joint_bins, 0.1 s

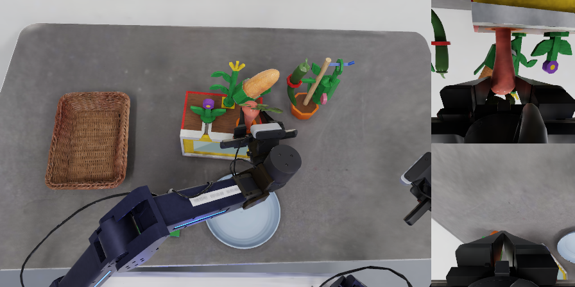R joints -40 68 78 -76 -18 -82, 225 -420 237, 47 0 -88, -64 69 -34, 0. L joints -62 128 95 23 -72 -11, 407 -98 201, 98 18 -10, -18 98 -2, 36. Camera 11 10 865, 43 -3 -90, 0 -100 4

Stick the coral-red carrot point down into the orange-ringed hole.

128 128 128 128 128 128 0 128 130 126 131 128 128 0
